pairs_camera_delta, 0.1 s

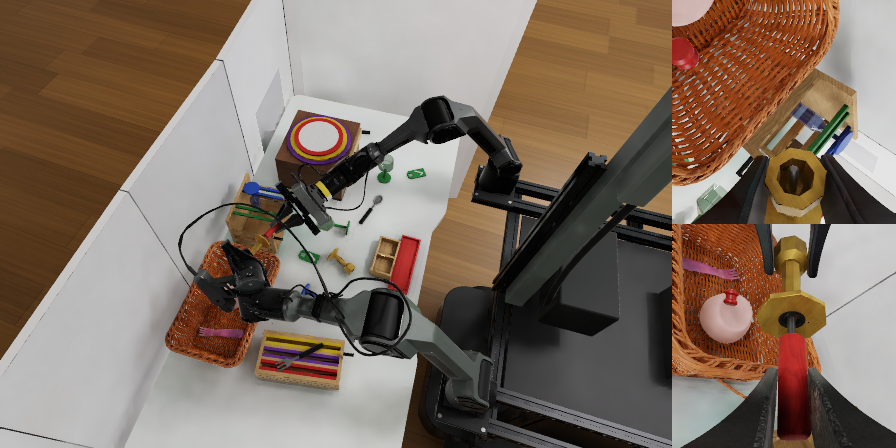R -148 7 1102, -77 63 -8, -56 -74 -38, 15. L -210 82 1045, -23 -29 93, -56 -74 -37, 28. Camera 1107, 0 -52 -85

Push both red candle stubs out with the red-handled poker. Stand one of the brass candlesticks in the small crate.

R: position x=-2 y=+3 z=-3 rotation rx=-0.4 ry=+0.0 rz=-0.3 grip=-15 | L: position x=-1 y=+2 z=-1 rotation rx=+0.0 ry=+0.1 rz=-0.1 grip=-28
